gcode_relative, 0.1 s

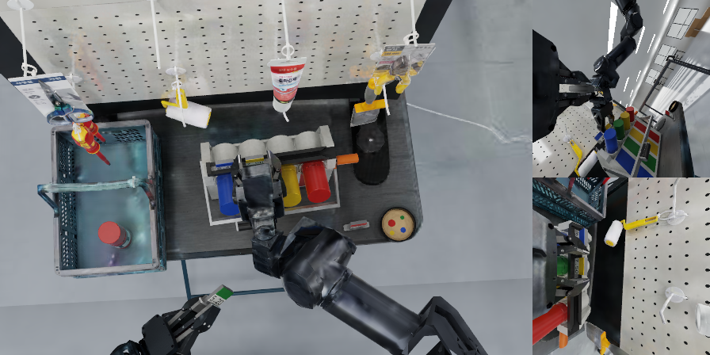R 622 15 247, 86 8 -51, 10 -99 2, 49. L 358 107 274, 57 -78 26, 78 42 -47, 14. Camera 280 4 1603, 22 -1 -97, -4 -100 0

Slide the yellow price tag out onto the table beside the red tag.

T1 G91 G1 X-0.9 Y1.4 Z-0.6 A0.0 B0.0 C0.0 S44.0
T2 G91 G1 X0.0 Y0.0 Z0.0 A0.0 B0.0 C0.0 S0.0
